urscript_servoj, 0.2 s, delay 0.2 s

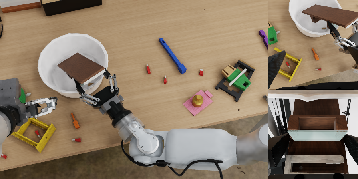R joints 7 73 -74 80 -111 -27 -44, 698 101 143, 91 40 12, -40 92 1, 82. L joints -64 -25 90 -102 -140 42 -29, 587 231 235, 55 -31 -77, -19 -95 24, 101. Camera 181 80 1010, 44 -11 -89, -24 -97 0
servoj([0.1236, 1.2665, -1.2890, 1.3939, -1.9413, -0.4697, -0.7656]) # right
rq_move(49) # right
servoj([-1.1155, -0.4336, 1.5790, -1.7865, -2.4467, 0.7249, -0.5084]) # left
rq_move(0) # left

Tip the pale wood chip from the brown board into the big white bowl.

servoj([0.2771, 1.2558, -1.1917, 1.4518, -1.6023, -0.0741, -0.6907]) # right
rq_move(151) # right
